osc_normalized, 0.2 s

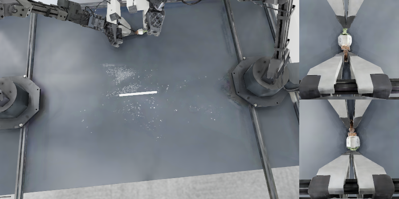R 272 -55 42, 0 39 -92, 100 0 0, 0. L 273 8 17, 1 -83 -56, -100 -1 -1, 5. Camera -277 -25 828, 29 -2 -96, -9 -100 -1

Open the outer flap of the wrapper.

[-0.003, 0.003, -0.004, 0.000, 0.000, 0.000, 1.00, 0.000, 0.000, 0.000, 0.000, 0.000, 0.000, 1.00]
